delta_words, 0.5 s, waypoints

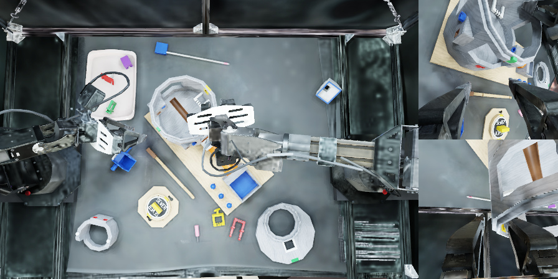R 29 695 162, -8 86 50, -99 0 -16, 24. L -172 696 86, 72 67 17, 67 -62 -41, 52. Camera 846, 2 99 10, 100 -2 0

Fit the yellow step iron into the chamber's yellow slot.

R left 14 up 55 near 63 tipnear 4 tipleft 1 open 2 L tipaway 0 open 1
